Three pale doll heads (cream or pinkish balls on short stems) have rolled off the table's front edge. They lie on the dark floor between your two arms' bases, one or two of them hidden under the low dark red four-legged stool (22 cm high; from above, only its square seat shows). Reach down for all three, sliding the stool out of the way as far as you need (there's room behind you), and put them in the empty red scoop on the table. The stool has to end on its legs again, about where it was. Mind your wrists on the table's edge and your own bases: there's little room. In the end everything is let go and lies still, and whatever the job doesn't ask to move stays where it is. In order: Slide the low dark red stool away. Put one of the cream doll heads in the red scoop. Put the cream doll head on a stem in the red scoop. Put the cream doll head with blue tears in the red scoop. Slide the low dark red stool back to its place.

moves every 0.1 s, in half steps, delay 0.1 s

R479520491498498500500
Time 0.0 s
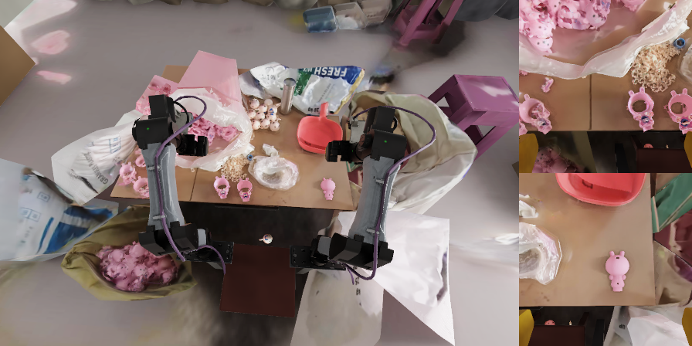C560 R571658359503587549600500492093 L439659368501588547600502495094

R459538480496498503500
R444550474
R442540472502500502500
R446536477506502501500
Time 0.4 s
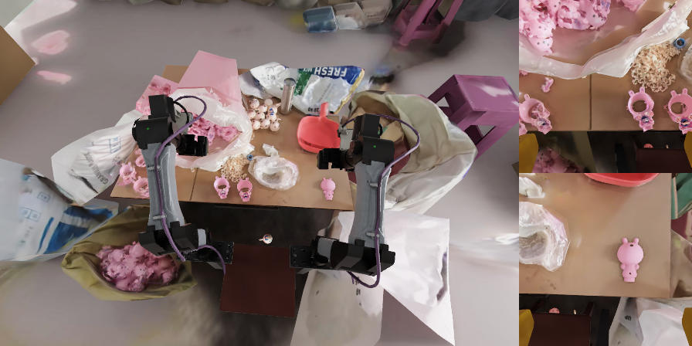C560 R563667355499590543600502497093 L439659368501588547600502495094

R449538481506504501500
R449542481506506501500
R447544481506506501500
R449542483506508503500
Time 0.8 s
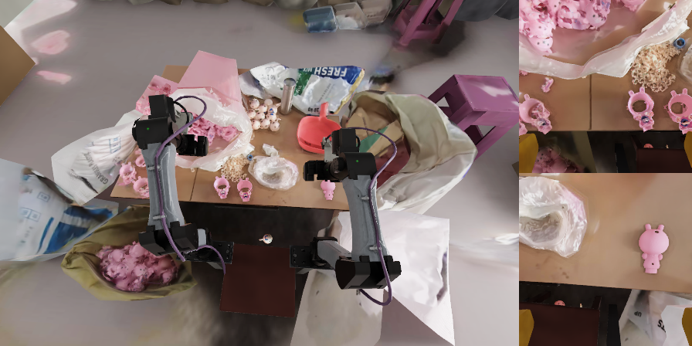C560 R553675350497591541600504501093 L439659368501588547600502495094

R451542483506510503500
R449542485506510503500
R449542485506510503500
R449544485506510503500
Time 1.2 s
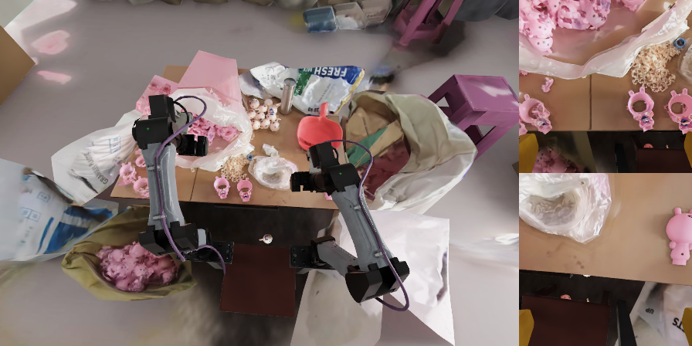C560 R543685345495592538600505503093 L439659368501588547600502495094

R449544485507512505500
R449544485505512505500
R449544485505512507500
R450546487505512507500
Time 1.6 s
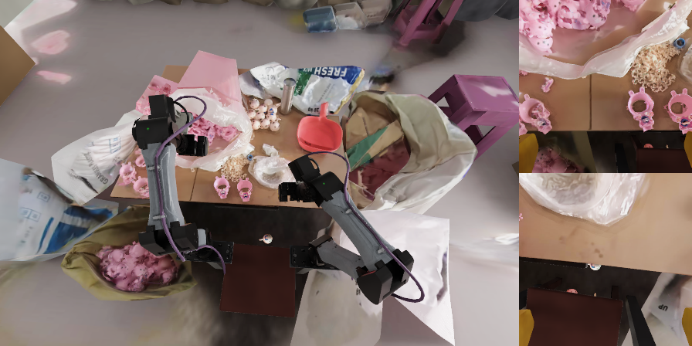C560 R533694340493593536600506504093 L439659368501588547600502495094

R447548485505512507500
R447550485503514508500
R445552485501514508500
R448556487499514508500
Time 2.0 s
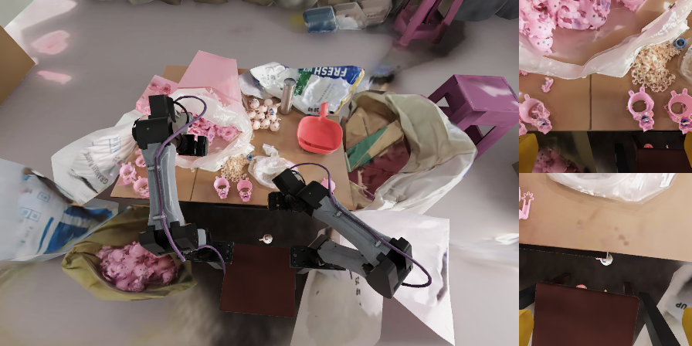C560 R524703335490594534600509504093 L439659368501588547600502495094

R447558485499514510500
R445558483497514510500
R443558484497514510500
R445560481495514511500
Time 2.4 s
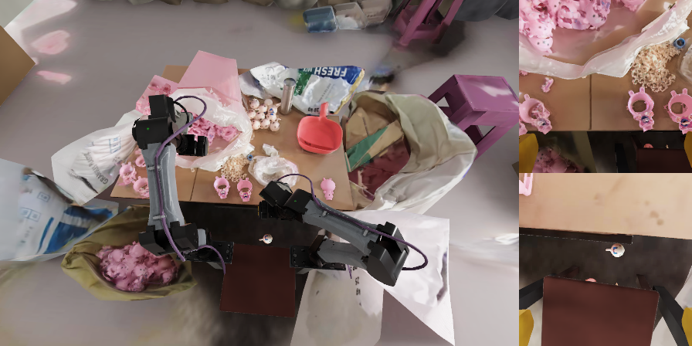C560 R516713330488595530599511502093 L439659368501588547600502495094

R445562479496516513500
R446562477494514513500
R446564475492514513500
R448566473490514514500
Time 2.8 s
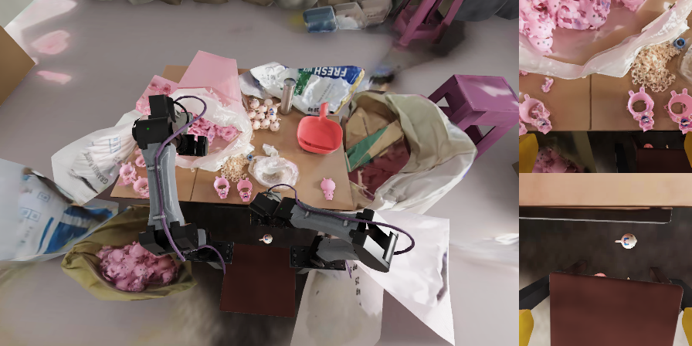C560 R509724325487596526599514498093 L439659368501588547600502495094

R447568469488514514500
R453572464486512512500
R459574463486512512500
R464576463485510510500
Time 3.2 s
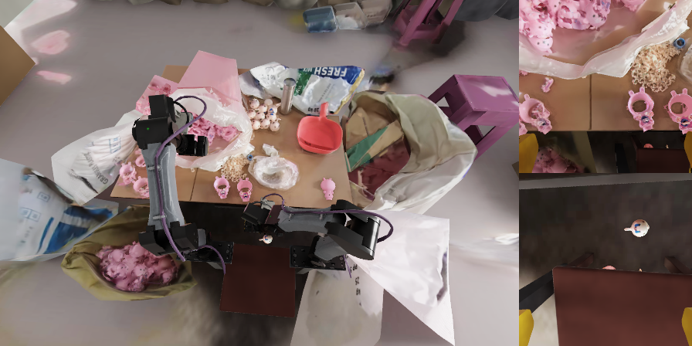C560 R502736320486597521598516492093 L439659368501588547600502495094

R477578463485508506500
R485580464486506504500
R493580465486506502500
R506580469489502495500
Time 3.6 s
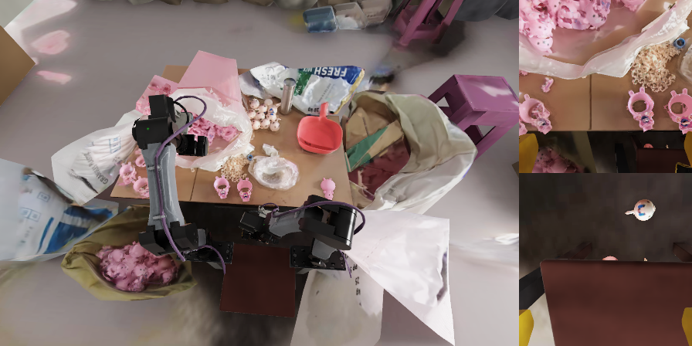C560 R501749315487598514598515489093 L439659368501588547600502495094

R513580474491500493500
R519578477491498491500
R524580486492496489500
R524582499494494489500
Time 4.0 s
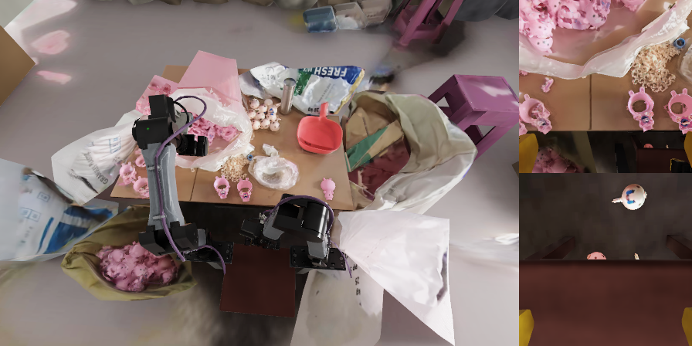C560 R504762311493599510599508488093 L439659368501588547600502495094

R523582507494494489500
R511580521497492492500
R495574535499494496500
R482550533500494500500
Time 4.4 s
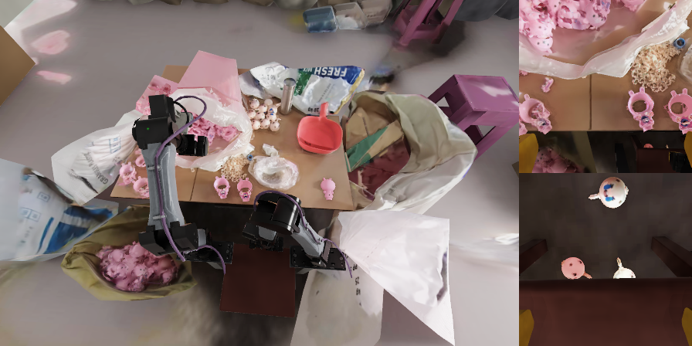C560 R509775312501600507599500489093 L439659368501588547600502495094

R480544531500494502500
R487542526
R497548523
R502538516499496494500
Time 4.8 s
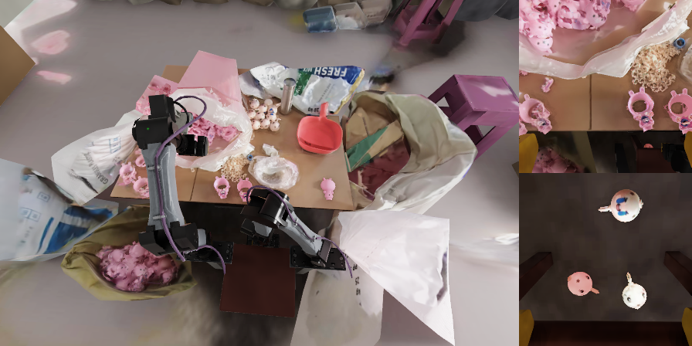C560 R505783317499600508600502490093 L439659368501588547600502495094

R502532512
R501528510499498496500
R505528509
R511526507
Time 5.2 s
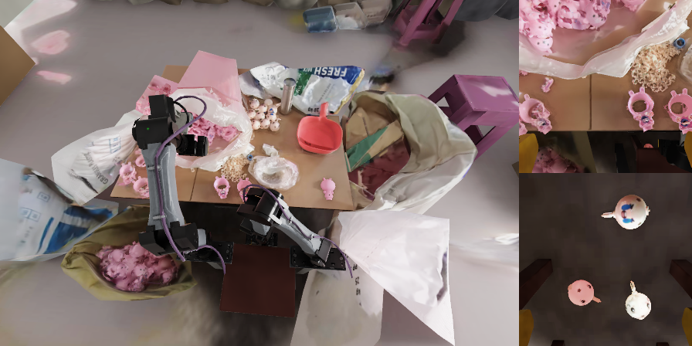C560 R504787319499600508600502491093 L439659368501588547600502495094

R509524507
R509524507497500494500
R509524507
R511520505
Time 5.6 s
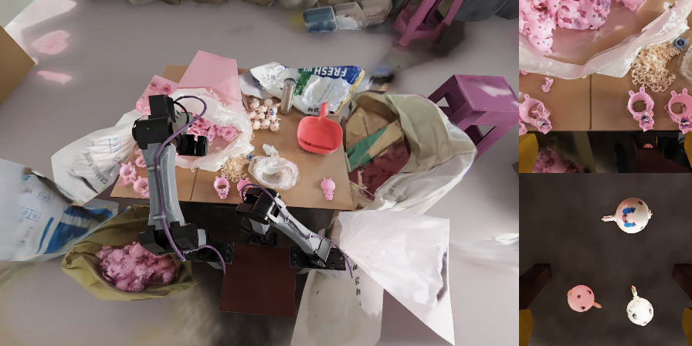C560 R504790320499600508600502491093 L439659368501588547600502495094

R512516500497500494500
R514512498497500494500
R514510498
R514508498497500494500
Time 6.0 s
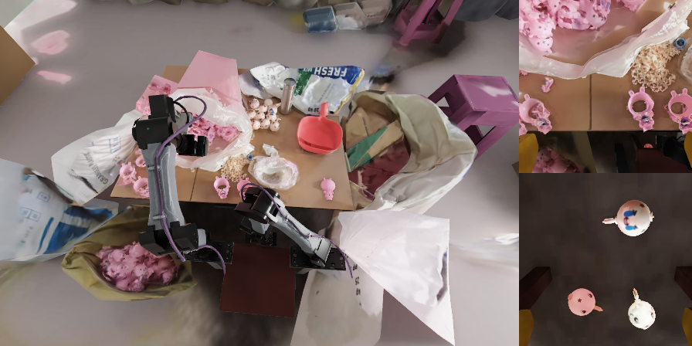C560 R503791321499600508599502490093 L439659368501588547600502495094

R514508496497500494500
R512508496
R510504497
R508502497
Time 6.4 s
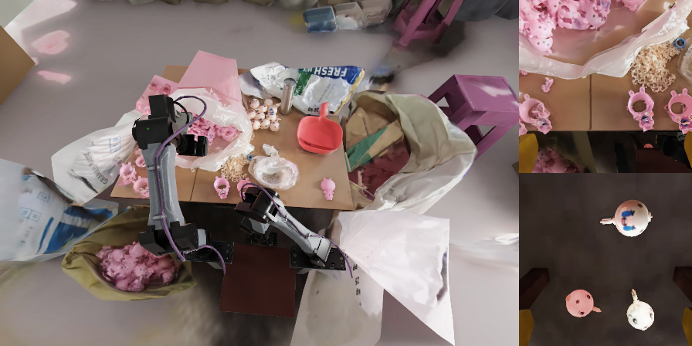C560 R504792321500600508599501490093 L439659368501588547600502495094

R508500497
R508500497
R508500497
R508500497
R506500497
R506500497
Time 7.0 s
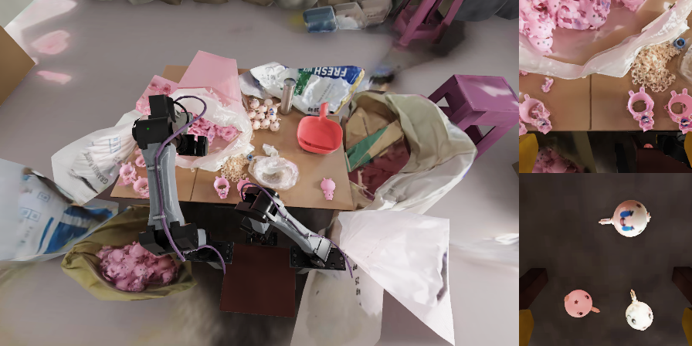C560 R505792321500600507600500490093 L439659368501588547600502495094

hold
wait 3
R500498500498500500500
R500494498
R498494484486500502500
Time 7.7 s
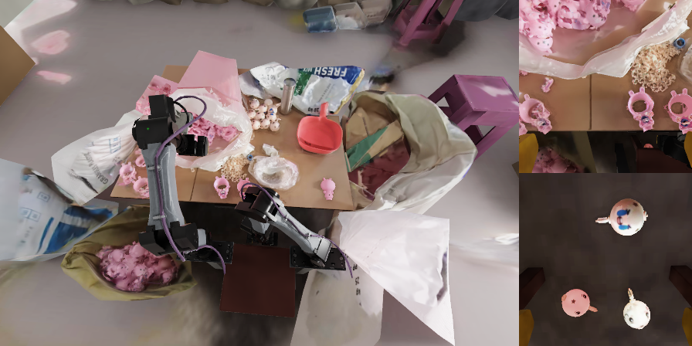C560 R505792321501600507599499490093 L439659368501588547600502495094

R494492469478498503500
R490490455475498506500
R485486448477498507500
R481484438477498509500
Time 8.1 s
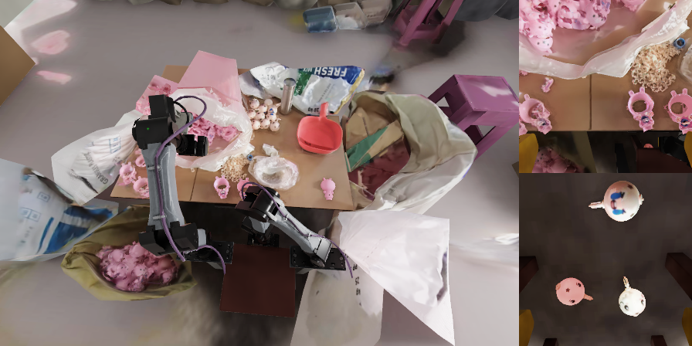C560 R506792317502600499599498490093 L439659368501588547600502495094

R482480428477500511500
R477476410470498516500
R480472398466498517500
R479474394462500519500
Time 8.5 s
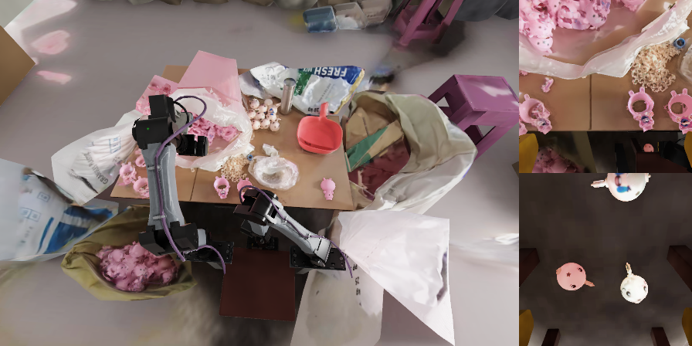C560 R505791311500600493600499491093 L439659368501588547600502495094

R475476392461500522500
R472476387459502524500
R471476379455502524500
R470476375461502522500
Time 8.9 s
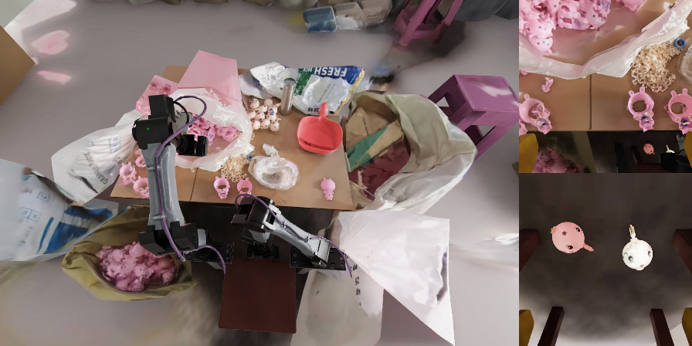C560 R505790299496598480600503493093 L439659368501588547600502495094

R470478373466504519500
R476482402474504514500
R485484405477506509500
R487486409481508507500
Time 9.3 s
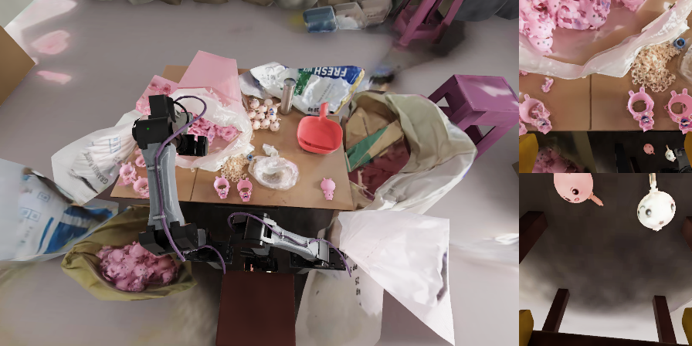C560 R502788285490595471599509494093 L439659368501588547600502495094

R489488419485506506500
R487488421485506506500
R488488431486506504500
R491488433486506504500
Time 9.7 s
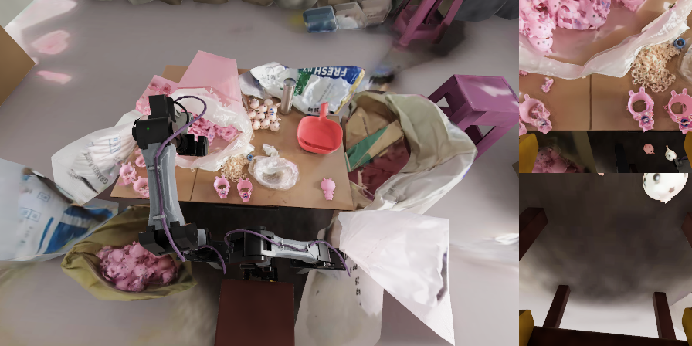C560 R501787275490595469599508493093 L439659368501588547600502495094

R491488437486504504500
R489488449486504504500
R487488453486504504500
R486488456487502506500
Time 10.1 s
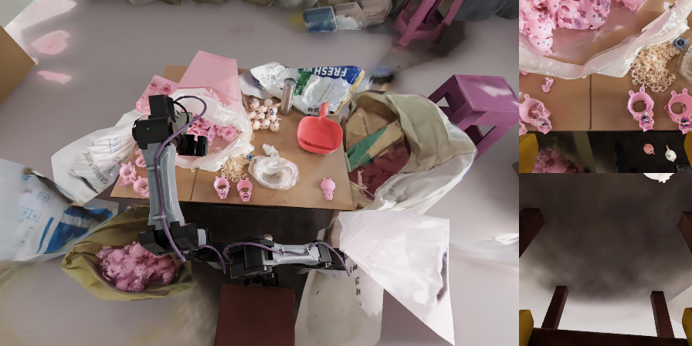C560 R502787270491595469599506492093 L439659368501588547600502495094

R483488454487500506500
R483488454487500506500
R483488452487500506500
R481488452487498506500
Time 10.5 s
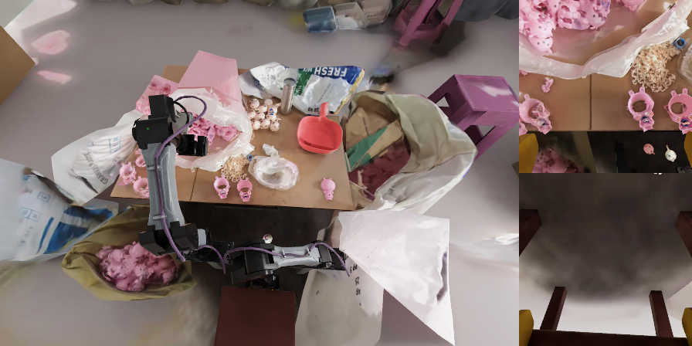C560 R503788268493595470599505491093 L439659368501588547600502495094

R480486456487498508500
R477486463487498510500
R477486467487498510500
R477486467487498510500
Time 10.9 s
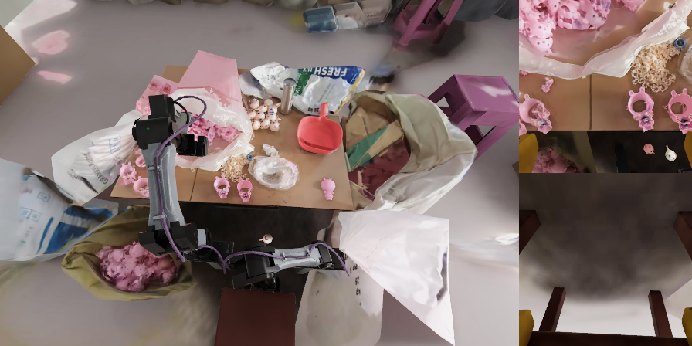C560 R503788266493595470599504490093 L439659368501588547600502495094

R477486467487498510500
R477486467487498510500
R477486467487498510500
R480486471487498508500
R479488477489498508500
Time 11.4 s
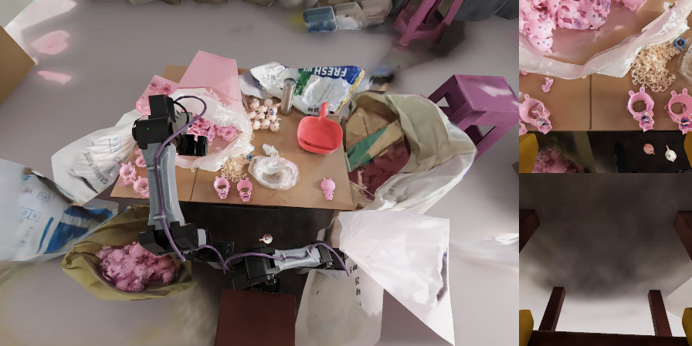C560 R503787265493595469599504490093 L439659368501588547600502495094

R479488481489498508500
R479488483491498507500
R482490486493498507500
R482492490495498507500
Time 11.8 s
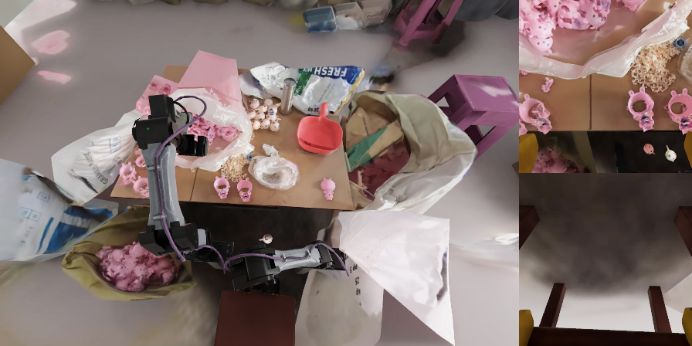C560 R503787263493594466599504490093 L439659368501588547600502495094

R485494494497500506500
R488494498
R488496498
R490496499
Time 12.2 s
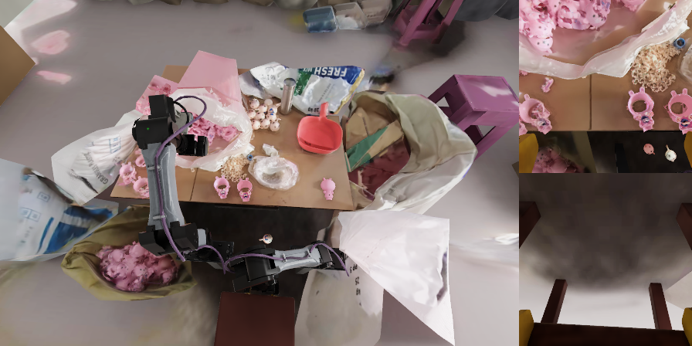C560 R502787262492593464599505491093 L439659368501588547600502495094

R492496501
R492498503
R494498503
R496500503
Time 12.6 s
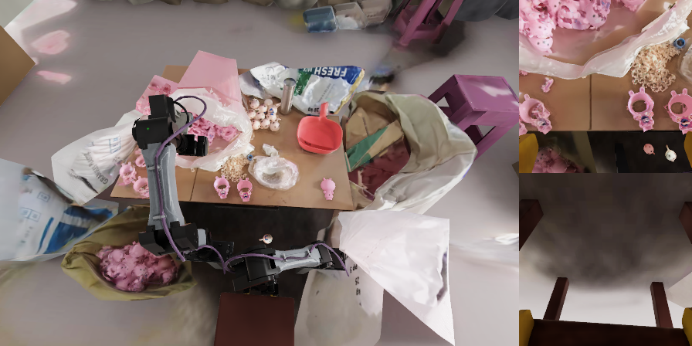C560 R501786262491593464599506491093 L439659368501588547600502495094

R499500504
R501502504
R501502504
R501502504
R507508533504506497495
R515514561503514495495
R523518576503516494500
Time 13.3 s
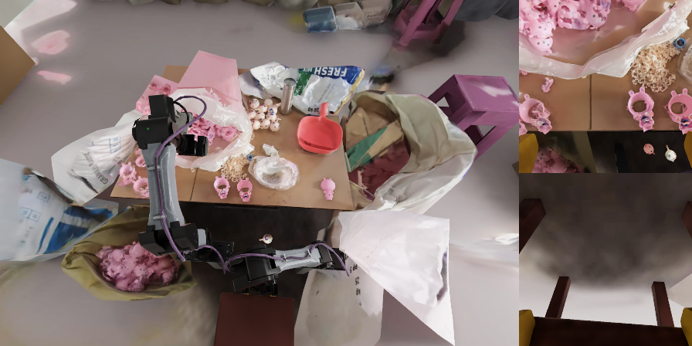C560 R500786262488592463599508490090 L439659368501588547600502495094

R543530589502520486500
R571542587497518478500
R590552578494518473500
R601556569494514473500
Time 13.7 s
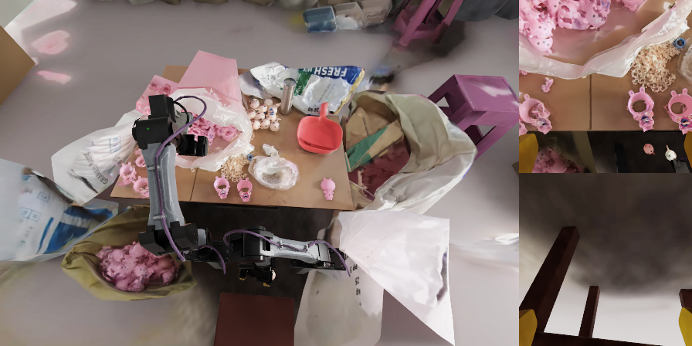C560 R496787276480591465596512474089 L439659368501588547600502495094

R595554559492510475500
R588554550497500480500
R585558545503492481500
R577550517512476484500
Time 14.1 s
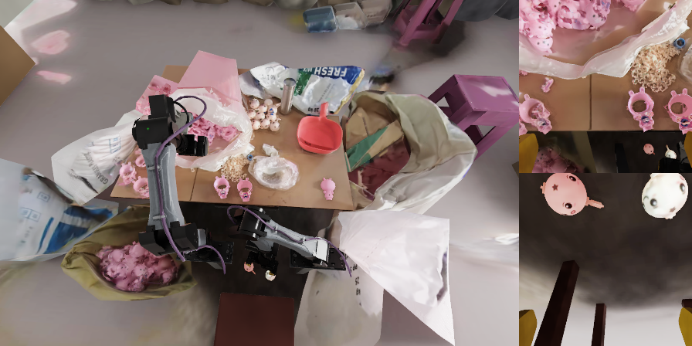C560 R502794288480592466593508465089 L439659368501588547600502495094

R574544498520466485500
R571538486528458484500
R566538483532456485500
R568536484534456483500
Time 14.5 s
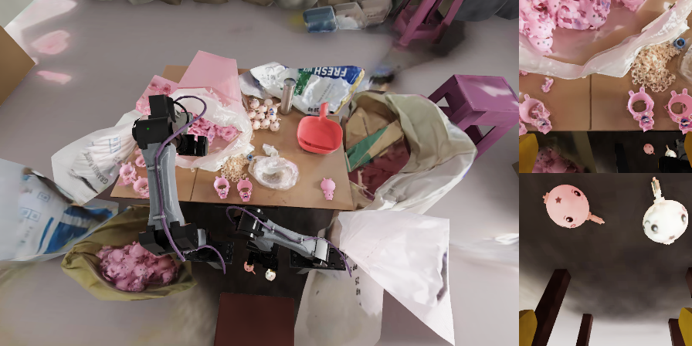C560 R503797289481593469597512477089 L439659368501588547600502495094

R569536490536458483500
R572536496538458481500
R573538500538458481500
R571540504540458480500
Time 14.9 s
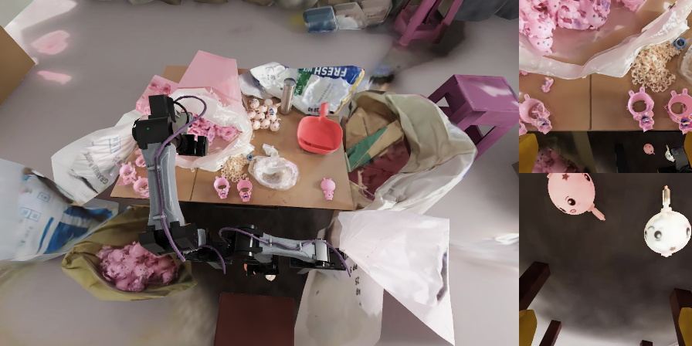C560 R503800283485597480599516505089 L439659368501588547600502495094

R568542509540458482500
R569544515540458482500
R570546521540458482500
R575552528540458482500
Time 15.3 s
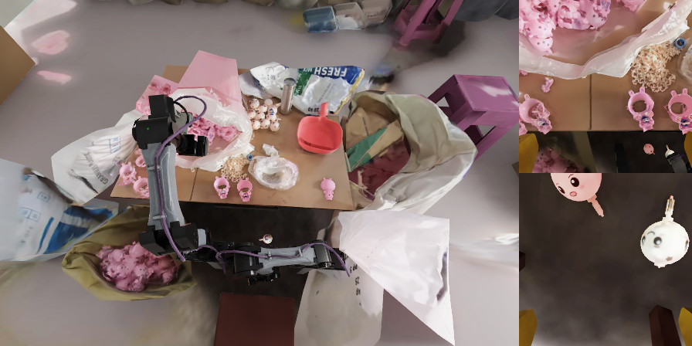C560 R505804279487599489595515529089 L439659368501588547600502495094

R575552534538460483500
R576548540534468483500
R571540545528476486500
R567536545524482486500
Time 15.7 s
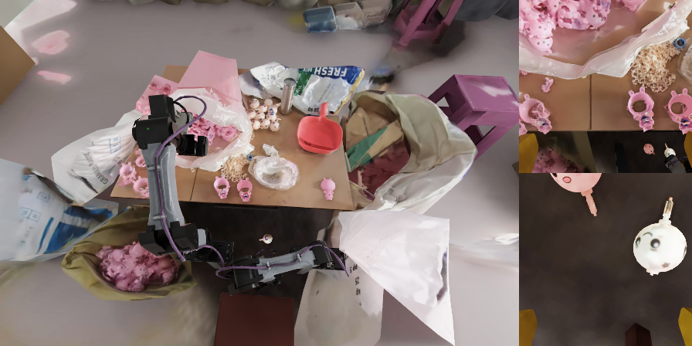C560 R508810278489599497588511547089 L439659368501588547600502495094

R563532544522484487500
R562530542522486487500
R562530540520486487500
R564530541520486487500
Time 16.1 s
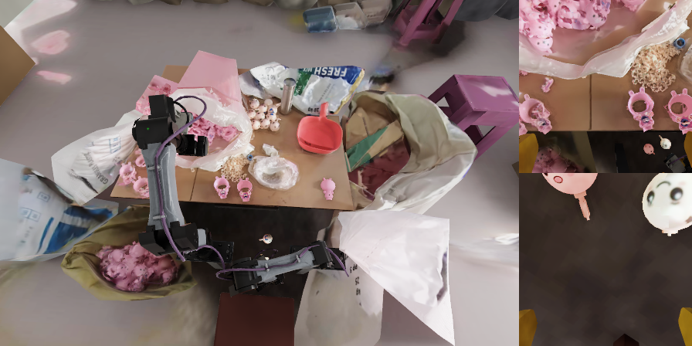C560 R510813279487599499584511553089 L439659368501588547600502495094

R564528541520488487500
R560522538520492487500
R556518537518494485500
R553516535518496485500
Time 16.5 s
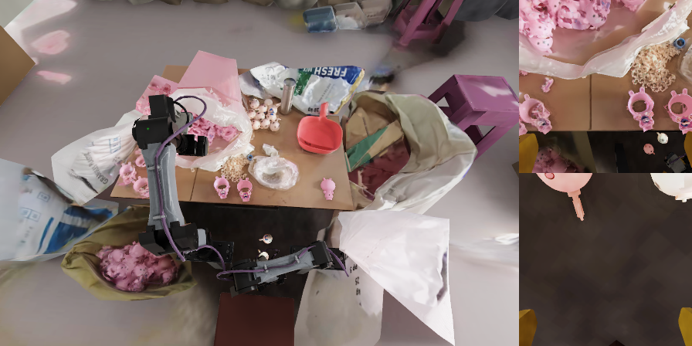C560 R511815280486599500582511556089 L439659368501588547600502495094

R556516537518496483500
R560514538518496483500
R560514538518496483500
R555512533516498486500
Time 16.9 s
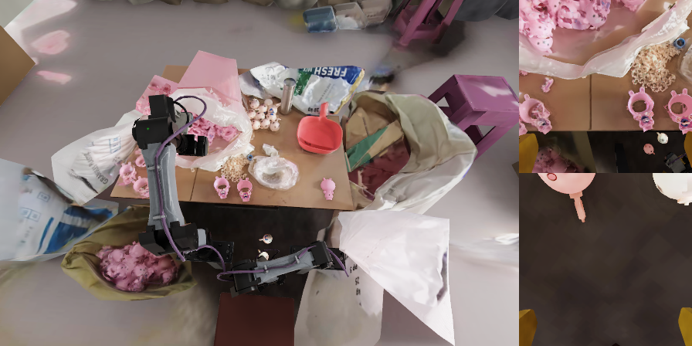C560 R512815280486599502581510557089 L439659368501588547600502495094

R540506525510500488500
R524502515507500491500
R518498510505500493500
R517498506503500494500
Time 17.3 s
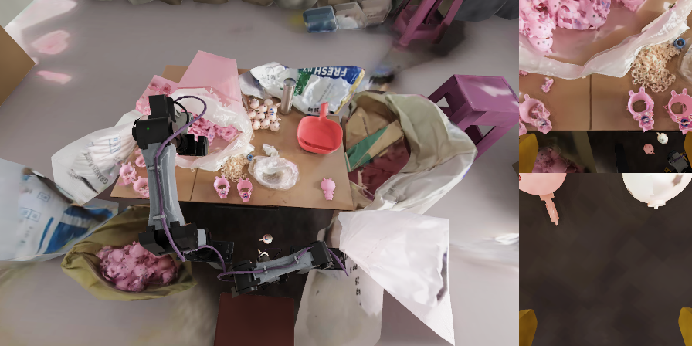C560 R515817283489599506581505558089 L439659368501588547600502495094

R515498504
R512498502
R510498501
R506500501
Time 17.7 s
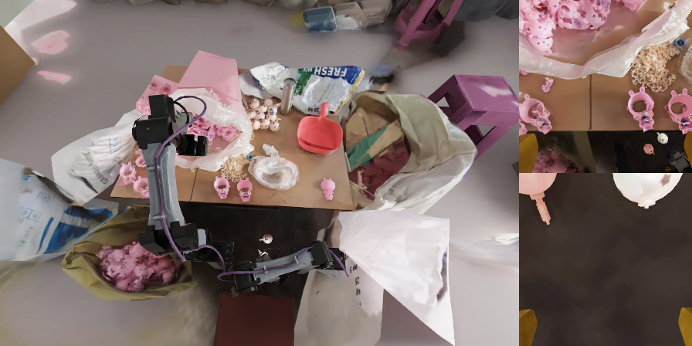C560 R517817284491599508581503558089 L439659368501588547600502495094

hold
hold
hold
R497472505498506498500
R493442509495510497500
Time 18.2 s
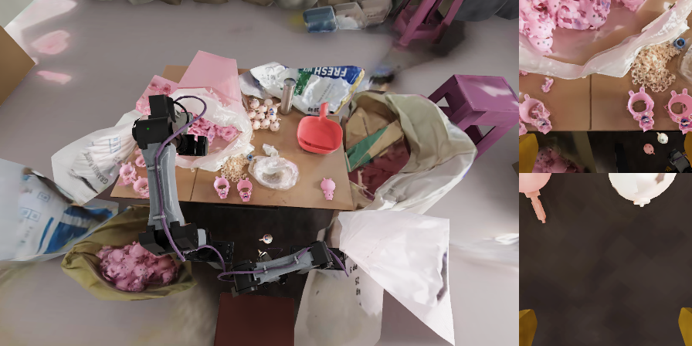C560 R518816284492599508581502558089 L439659368501588547600502495094

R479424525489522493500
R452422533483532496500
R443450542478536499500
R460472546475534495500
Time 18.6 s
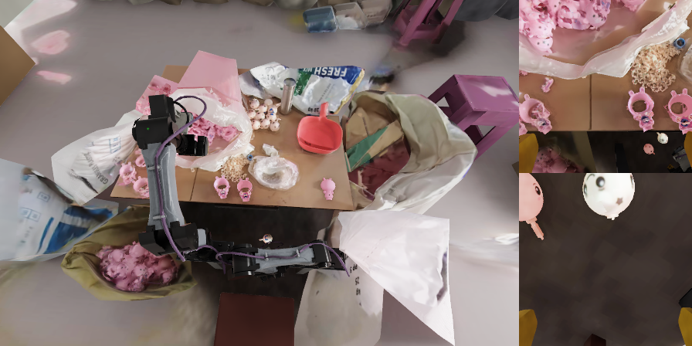C560 R516806291496600507589500545089 L439659368501588547600502495094

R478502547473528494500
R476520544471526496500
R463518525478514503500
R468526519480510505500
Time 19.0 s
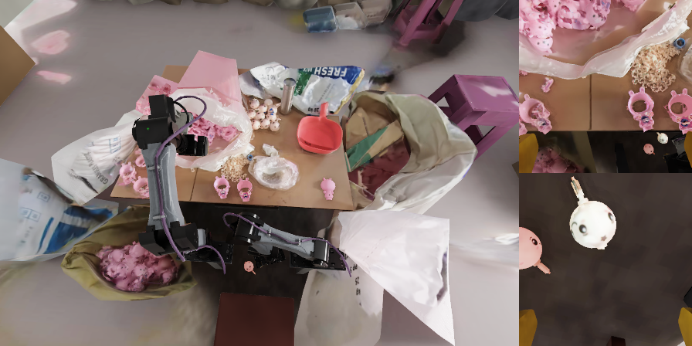C560 R513806301500600499597500524089 L439659368501588547600502495094

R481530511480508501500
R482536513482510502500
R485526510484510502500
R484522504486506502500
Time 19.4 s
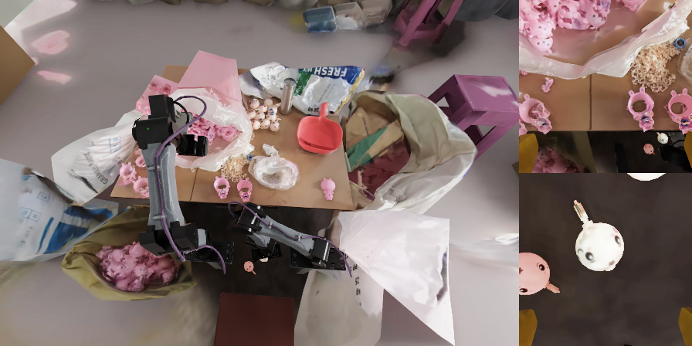C560 R511810305500600494598501518089 L439659368501588547600502495094

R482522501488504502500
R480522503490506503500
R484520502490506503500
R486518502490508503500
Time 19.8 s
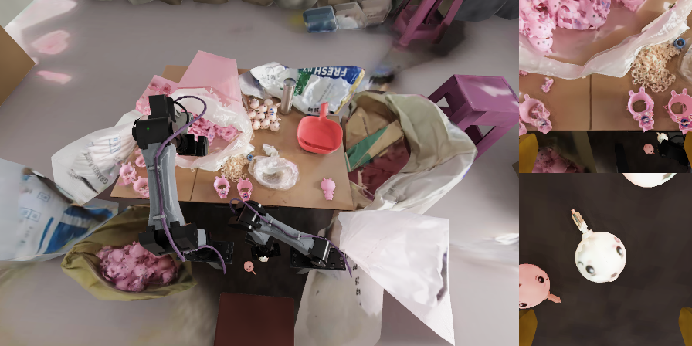C560 R510813307501600492599500515089 L439659368501588547600502495094

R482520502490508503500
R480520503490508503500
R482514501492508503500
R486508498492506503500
